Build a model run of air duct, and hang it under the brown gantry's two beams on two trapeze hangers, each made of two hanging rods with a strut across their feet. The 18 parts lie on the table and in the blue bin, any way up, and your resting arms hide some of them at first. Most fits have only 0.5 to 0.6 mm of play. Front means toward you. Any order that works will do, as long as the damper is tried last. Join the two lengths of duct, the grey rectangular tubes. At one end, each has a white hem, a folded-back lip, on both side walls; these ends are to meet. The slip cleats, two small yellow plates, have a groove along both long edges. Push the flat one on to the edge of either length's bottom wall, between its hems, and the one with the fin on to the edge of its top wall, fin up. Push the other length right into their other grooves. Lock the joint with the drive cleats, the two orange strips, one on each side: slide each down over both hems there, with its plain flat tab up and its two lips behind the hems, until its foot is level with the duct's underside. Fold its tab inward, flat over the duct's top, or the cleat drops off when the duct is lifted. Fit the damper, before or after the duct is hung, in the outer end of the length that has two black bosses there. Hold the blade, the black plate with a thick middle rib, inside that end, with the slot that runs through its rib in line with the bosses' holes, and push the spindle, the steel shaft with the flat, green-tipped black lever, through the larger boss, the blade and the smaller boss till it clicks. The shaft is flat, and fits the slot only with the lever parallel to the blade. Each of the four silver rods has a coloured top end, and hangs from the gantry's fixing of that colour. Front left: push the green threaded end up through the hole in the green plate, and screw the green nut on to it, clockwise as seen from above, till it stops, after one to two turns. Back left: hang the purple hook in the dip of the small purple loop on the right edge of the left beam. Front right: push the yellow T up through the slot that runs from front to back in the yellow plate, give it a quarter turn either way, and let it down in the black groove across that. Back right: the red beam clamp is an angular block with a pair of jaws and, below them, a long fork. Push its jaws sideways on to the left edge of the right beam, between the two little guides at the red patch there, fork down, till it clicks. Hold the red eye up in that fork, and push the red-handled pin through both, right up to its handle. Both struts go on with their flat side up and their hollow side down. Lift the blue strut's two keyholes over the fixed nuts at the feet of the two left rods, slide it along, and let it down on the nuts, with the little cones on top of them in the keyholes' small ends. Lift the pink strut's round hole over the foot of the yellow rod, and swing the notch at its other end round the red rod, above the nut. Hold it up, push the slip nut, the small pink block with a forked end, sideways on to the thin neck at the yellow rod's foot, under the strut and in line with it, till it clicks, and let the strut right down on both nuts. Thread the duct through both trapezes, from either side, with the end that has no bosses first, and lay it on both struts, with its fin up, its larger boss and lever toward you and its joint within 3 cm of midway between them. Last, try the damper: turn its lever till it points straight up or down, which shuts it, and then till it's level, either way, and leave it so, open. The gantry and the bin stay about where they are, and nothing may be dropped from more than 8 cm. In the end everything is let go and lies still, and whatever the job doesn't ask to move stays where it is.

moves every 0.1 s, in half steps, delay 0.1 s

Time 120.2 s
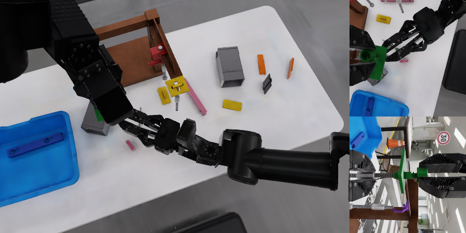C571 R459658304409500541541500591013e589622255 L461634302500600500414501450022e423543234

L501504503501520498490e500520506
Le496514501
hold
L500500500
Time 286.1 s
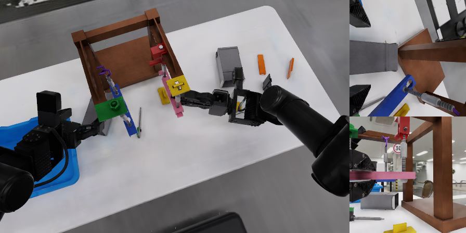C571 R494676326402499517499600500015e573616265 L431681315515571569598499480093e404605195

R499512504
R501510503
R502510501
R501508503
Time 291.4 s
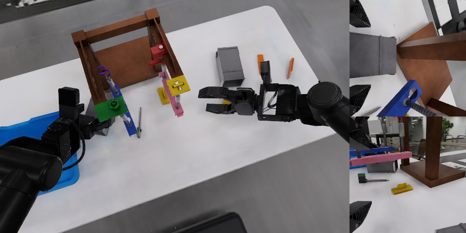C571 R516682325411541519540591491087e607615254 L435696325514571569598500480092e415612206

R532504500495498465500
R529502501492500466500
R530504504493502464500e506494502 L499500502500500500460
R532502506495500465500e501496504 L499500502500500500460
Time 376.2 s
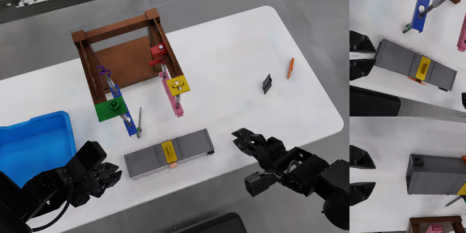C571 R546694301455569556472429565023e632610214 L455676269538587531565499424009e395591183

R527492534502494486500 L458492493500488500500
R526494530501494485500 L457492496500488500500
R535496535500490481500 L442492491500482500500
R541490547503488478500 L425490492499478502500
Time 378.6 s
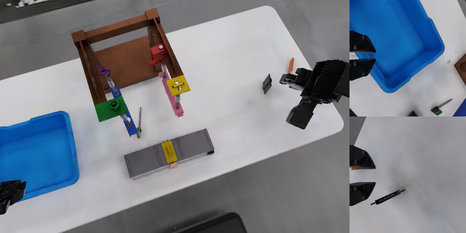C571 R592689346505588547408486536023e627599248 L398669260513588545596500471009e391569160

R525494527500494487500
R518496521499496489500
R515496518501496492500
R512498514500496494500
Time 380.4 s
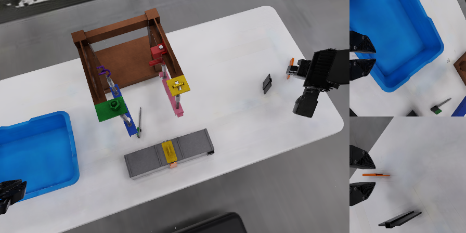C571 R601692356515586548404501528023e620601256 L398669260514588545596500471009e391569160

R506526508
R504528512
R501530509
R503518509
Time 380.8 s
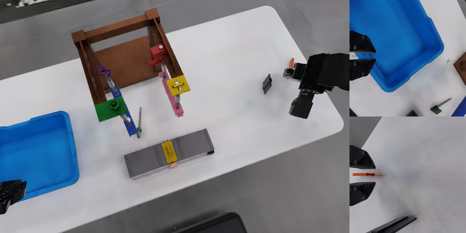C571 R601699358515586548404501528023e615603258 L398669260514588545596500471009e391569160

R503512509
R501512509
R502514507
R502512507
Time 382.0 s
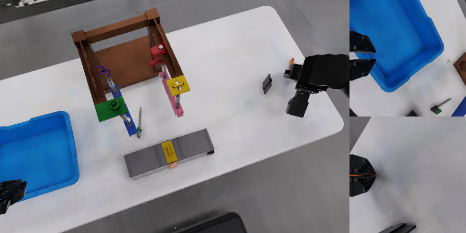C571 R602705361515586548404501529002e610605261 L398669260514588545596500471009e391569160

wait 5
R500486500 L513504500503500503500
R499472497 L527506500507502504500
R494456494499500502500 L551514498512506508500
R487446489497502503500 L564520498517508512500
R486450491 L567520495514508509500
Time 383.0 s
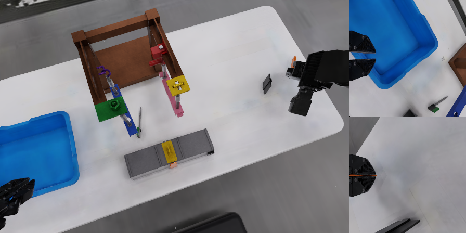C571 R602699359515587547404501529002e613603260 L405670262510585552595508470009e391569159

R470452488495504509500 L565520494512508508500
R456454475487506513500 L566518498515508511500
R451448477487508515500 L575522497515508511500
R470466490495504509500 L550516495509506505500
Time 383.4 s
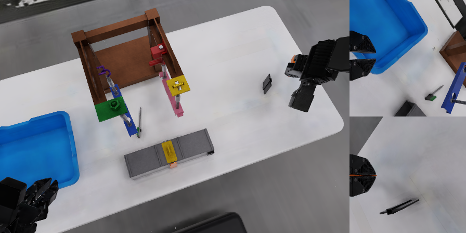C571 R595689355511591540406497534002e617601259 L417673262505579561592520466009e391571159

R468470489493506508500 L552514496509506505500
R454470474486510512500 L558514502515506511500
R440462476488508517500 L581522497516510509500
R441472474486508517500 L575522497517510512500
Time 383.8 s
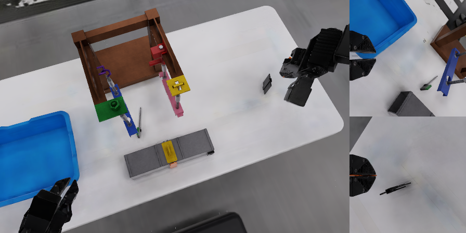C571 R587683350505595531409492540002e617600259 L429676262503572569588530464009e392577160

R442482471484510516500 L575522497516508509500
R440486472486512518500 L577522496516508509500
R442490472486512517500 L573522496517508512500
R440494470484510516500 L573522495515508511500
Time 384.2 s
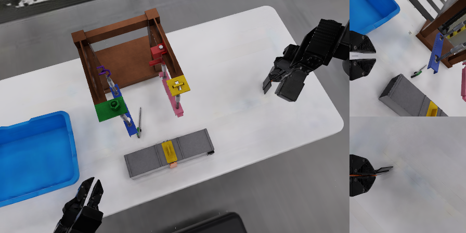C571 R575680344496598520414486548002e615602260 L444679263501562578583543464009e394589163

R437496469484510518500 L571524496515508511500
R440496470484510518500 L573522496515508511500e537572502
R439496467484510516500 L571524496515506511500e542572501
R441494468484512516500 L568522497515506511500
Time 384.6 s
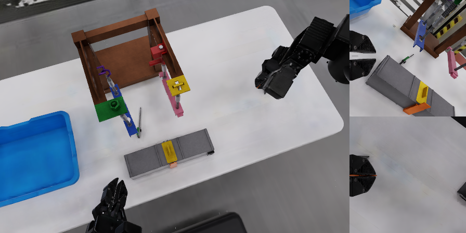C571 R562679337485598509420482557002e612605260 L459682263501551586576555466009e401603165

R435494466484512518500 L566524497515508513500
R435496466482512517500 L566522497517508512500
R441496468484510516500 L560522497515506511500
R441496468484510518500 L542518495508504507500
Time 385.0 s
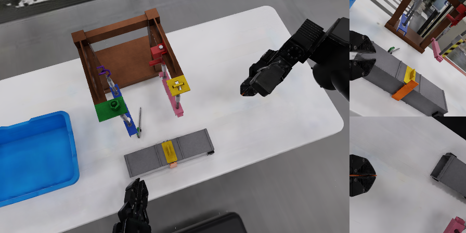C571 R549678330473596498427481566002e608609259 L472686264502540592569566470009e409615168

R438494465484510518500 L528512497504504506500
R442496466484510516500 L519508500504502506500
R442494466484510518500 L510504501
R440494466482512517500
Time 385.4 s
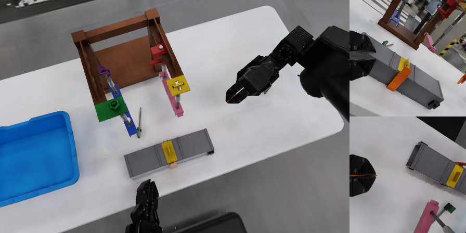C571 R537678323460591489435481574002e605613257 L478688263503536593566569471009e413619169

R441496468484510516500
R439496467484510518500
R438494465482512517500
R441494468484510516500
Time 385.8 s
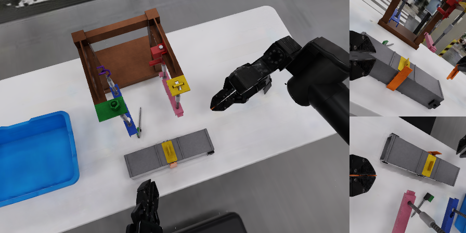C571 R525677316448584482444483581002e601617255 L478688263502536593566569471009e413620169

R441494468484510518500
R440494466482512517500
R442494466484510516500
R439494467484510518500
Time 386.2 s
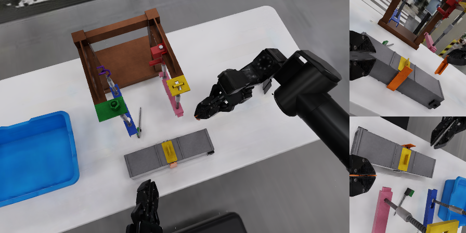C571 R512676309437574477453488587002e597622252 L478688263502536593566570471009e413620169

R439494467483512520500
R444496467484512516500
R451496471485510514500
R458494476487506513500
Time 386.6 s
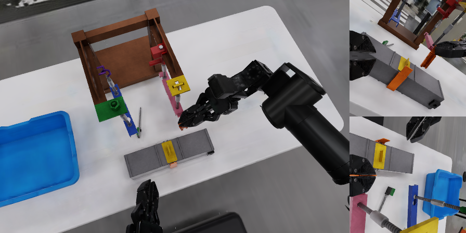C571 R500675303427563474462493592002e593626248 L478688263502536593566570471009e413620169

R468496481491506510500
R475498486491506508500
R478496489494504506500
R482496492496504505500
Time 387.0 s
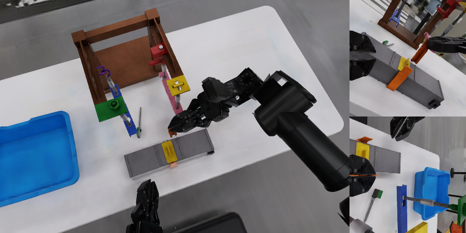C571 R493675299422556473466497594002e590628245 L478688263502536593566570471009e413620169

R485496493496504505500
R486496491496502505500
R488498492496502505500
R487498494494502504500
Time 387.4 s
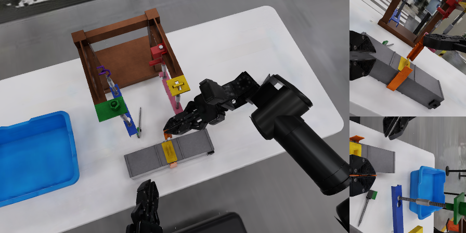C571 R490674297419553474468498595002e589629244 L478688263502536593566570471009e413620169

R489498494
R494498498
hold
hold
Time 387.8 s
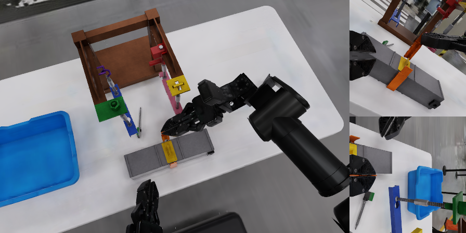C571 R489674296419551473468500595002e588630243 L478688263502536593566570471009e413620169

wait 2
R497502501
R495506503501502503500
R498508499
R502506494
R503504497
R503504499
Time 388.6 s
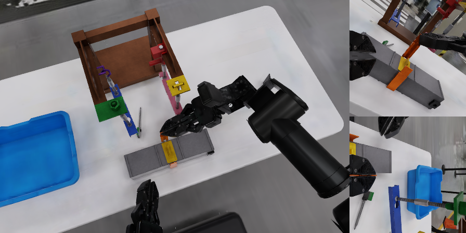C571 R488675296418551474469499595002e588630242 L478688263502536593566570471009e413620169

R503504499
R503506499
R503506499
R503506499
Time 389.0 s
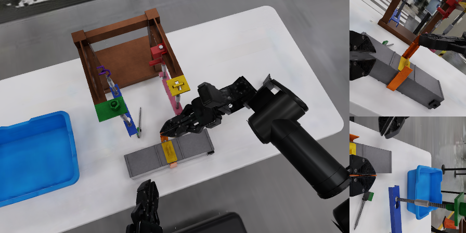C571 R488676296418550474469499595002e588630242 L478688263502536593566570471009e413620169

R503506499
R503508499
R503506499
R501504498
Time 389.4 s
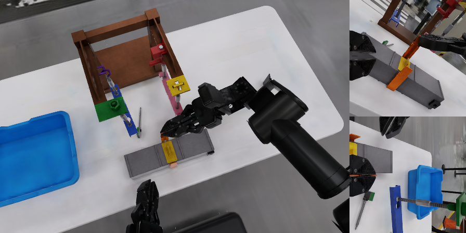C571 R488676296418550474469499595002e588630242 L478688263502536593566570471009e413620169

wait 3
R501508498
R500512500
R500512500
R500512500
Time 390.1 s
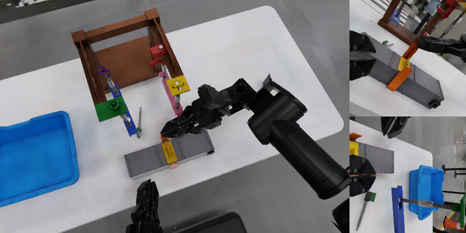C571 R488678296418551474469499595002e588631242 L478688263502536593566570471009e413620169

R499512502
R499514502
R499510502
R500510500
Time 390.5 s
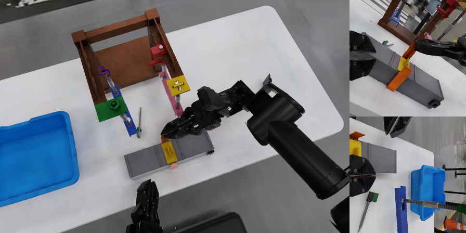C571 R488681296418551474469499595002e587631242 L478688263502536593566570471009e413620169

R499512502
R499514502
R499514502
R499514502
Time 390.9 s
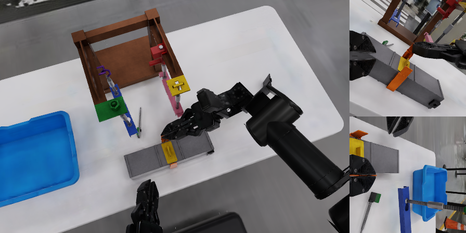C571 R488683296418551474469499595002e586631243 L478688263502536593566570471009e413620169

R499514502
R499512502e503494511
R499512502e503494511
R504514501
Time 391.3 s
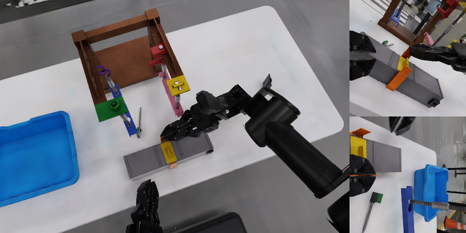C571 R488686296418550474469499595002e585630244 L478688263502536593566570471009e413620169

R501512503
R501506503
hold
hold
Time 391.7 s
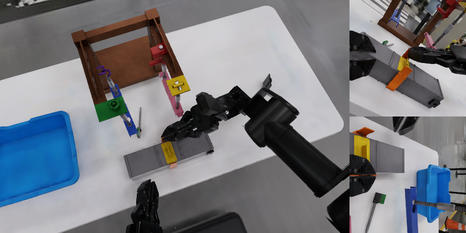C571 R488688296418551474469499595002e585630244 L478688263502536593566570471009e413620169

hold
R499500502500500500514
R499500502500500500509
R500500500500500500506
hold
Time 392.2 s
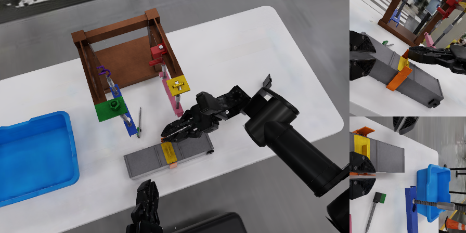C571 R488688296418551474469499595009e585630245 L478688263502536593566570471009e413620169

hold
hold
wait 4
R508494502 L503500503496502501540
R517488506 L506498508489504503540
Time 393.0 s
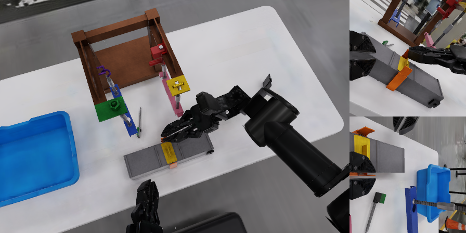C571 R488688296418551474469499595009e586630244 L478688263503537593566570471014e413620170

R537480514 L513494519477506505540
R553472517 L515490526468508506540
R568482512500500500540 L517482531472508503540
R573496503500500500540 L515482530475508505536
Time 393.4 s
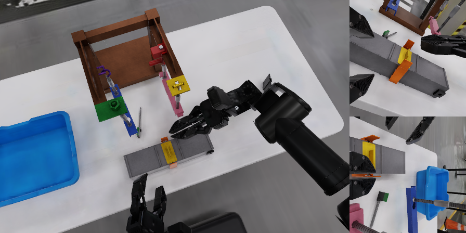C571 R496684298418550473469499595014e591629244 L480689266505555584561565454069e413619175

R563504500498500499540 L511486525480506504522
R563506495500500500540 L511486525482506503510
R568510493500500500540 L511492523477508505500
R568514493498500499532 L511488525479506506500
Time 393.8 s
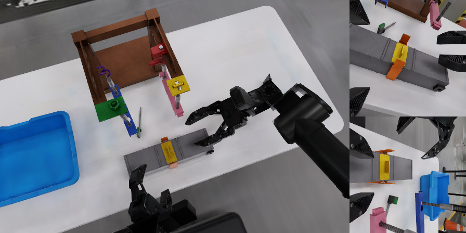C571 R509684297418550472468499595067e598627242 L483688270507569572556557440098e415620185

R550510495500500500518 L513486530475508505500
R541508497500500500508 L516490528468510506500
R523506499 L510484539470508509500
R510504503 L513488536466508508500
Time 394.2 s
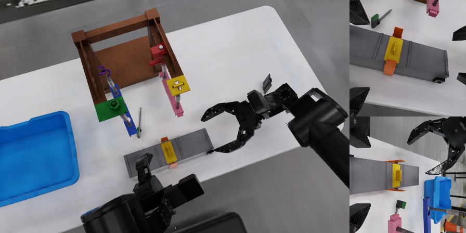C571 R519686296418549472467499594093e602626240 L486687274508584554549545425098e420619201

L511488537466508508500
L508486539468510508500
L504488539469510511500
L503490535472508510500
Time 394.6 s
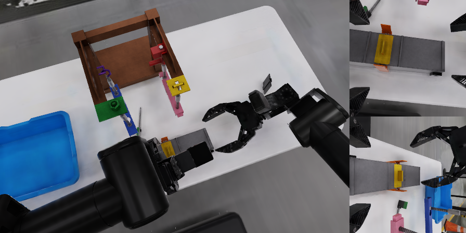C571 R519686296418550472467499594093e602626240 L490685279506595530541525412098e427609222

L503494524481504506500
L498496518485504506500
L505500510482504505500e524434548
L503496516484504505500e529430547
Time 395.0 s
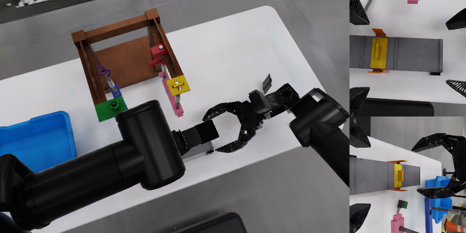C571 R519686296418550472467499595093e602626240 L492685282504599513536511407098e434597235

L494494525487504506500
L496498513492502504500
L499498510492502504500
L504498508487504502500e530462523
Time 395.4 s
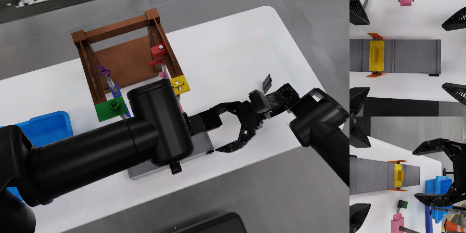C571 R519686296418550472467499595093e602626240 L492684285501600504534504406098e439587242

L501498511493502502500e522470516
L491498508
hold
hold
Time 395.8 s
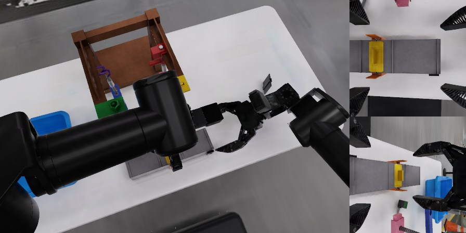C571 R519686296418550472467499595093e602626240 L492683286500600500533500405098e442583244

hold
R494506498
R490512497
R476528490
R468538488
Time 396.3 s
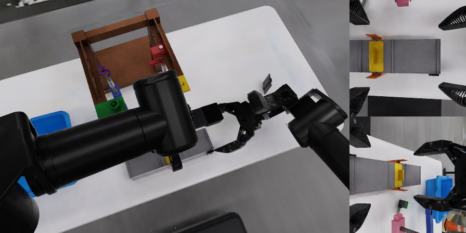C571 R518688296418550472468499595093e601627240 L492683286500600500533500405098e442583244

R477528488499500497500
R480522491
R477520493
R476520490
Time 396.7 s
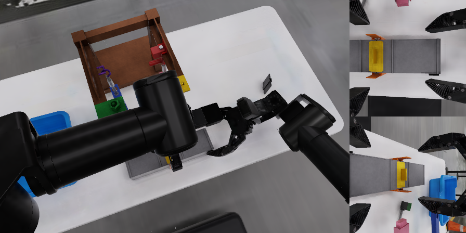C571 R513693294418551473468500595093e597628241 L493683286500600500533500405098e442583244

R487514494
R489510494
R487510494
R484508492
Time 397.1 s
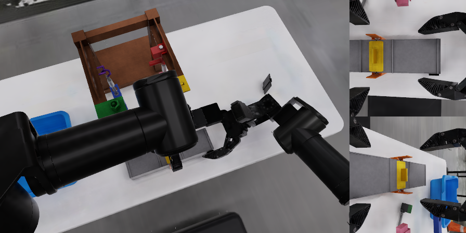C571 R511696293418550472468500595093e595629241 L493683286500600500533500405098e442583244

R487508494
R487508494
R487508494
R489506494
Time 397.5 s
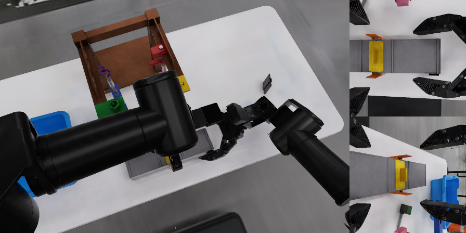C571 R508697292418550472468500595093e593630241 L493683286500600500533500405098e442583244

R494502498500500500460
R498500499500500500460
R498500499500500500460
R498502499500500500460
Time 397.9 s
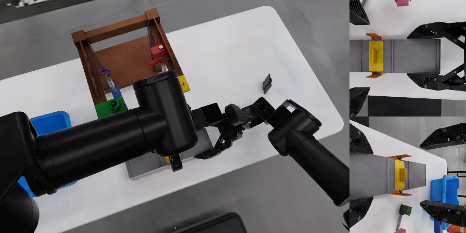C571 R507698292418550472468500595072e593630241 L493683286500600500533500405098e442583244

R498502499500500500460
R499500497500500500460
hold
hold
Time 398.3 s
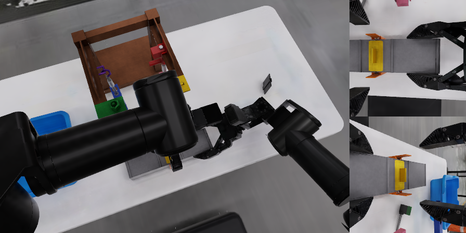C571 R507698292418550472468500595072e592630241 L493683286500600500533500405098e442583244

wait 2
L500510500
L500518500
L499526497
L497526497
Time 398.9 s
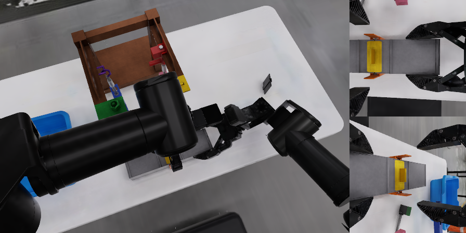C571 R507698292418550472468500595072e593630241 L493685286500600500533500405098e443583244

L497524497
L498520499
L501512498
L501510498500500500478
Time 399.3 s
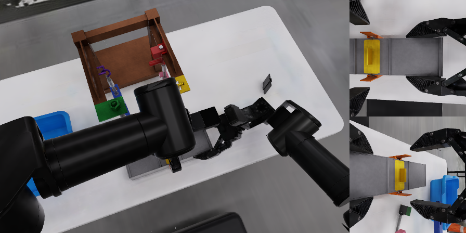C571 R507698292418550472468500595072e593630241 L492689286500600500533500405098e443585244

L501514498500500500478
L499512497500500500466
L498510499499500502477
L499510496499500502486
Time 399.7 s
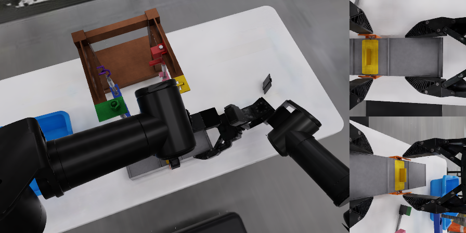C571 R507698292418550472468500595072e593630241 L492690287500600501532501405070e444586244

L498510493498500499494
L498508493498500499488
L498508493498500499489
L498510493498500499492
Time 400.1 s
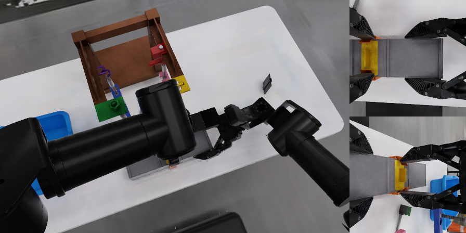C571 R507698292418550472468500595072e593630241 L492691287500600501532501405058e444586244

L498510493
L500508494
L500508494
L500506494
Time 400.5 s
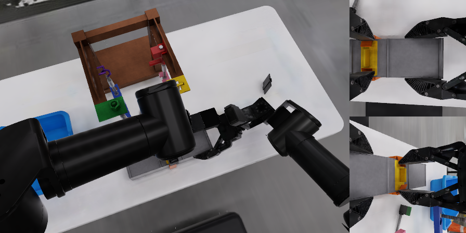C571 R507698292418550472468500595072e593630241 L492691287500600501532501405053e444587244

L500506494
L500506494
L500506494
L500506494
L500506494
L499508491
L499512491
L497514489
L497514489
L497514489
L497516489
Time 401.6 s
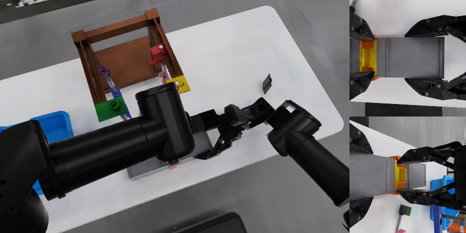C571 R507698292418550472468500595072e593630241 L492692287500600501532501405053e444587243

L496518486
L497520484
L495522482
L500500500500500500500
hold
L499504497
